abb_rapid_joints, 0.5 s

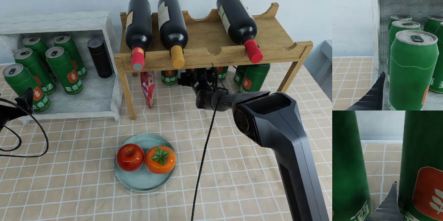R joints 14 142 -91 26 -32 -20, 632 -189 36, 95 0 -31, 1 -100 2, 66. L joints 21 99 -40 32 -52 -22, 451 360 180, 99 -9 -12, -9 -100 1, 89. Camera 13 -37 595, 62 -4 -79, -10 -99 -3
T_ROB_R: MoveAbsJ [13.6,141.9,-90.8,26.4,-31.6,-20.4], vmax, fine, tool0;
T_ROB_R: g_MoveTo 65.5;
T_ROB_L: MoveAbsJ [21.0,98.7,-39.6,32.2,-52.4,-21.8], vmax, fine, tool0;
T_ROB_L: g_MoveTo 88.6;

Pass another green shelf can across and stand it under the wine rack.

T_ROB_R: MoveAbsJ [13.9,142.0,-91.0,27.2,-34.4,-20.2], vmax, fine, tool0;
T_ROB_R: g_MoveTo 81.6;
T_ROB_L: MoveAbsJ [21.2,98.8,-39.3,31.4,-52.4,-21.5], vmax, fine, tool0;
T_ROB_L: g_MoveTo 87.6;
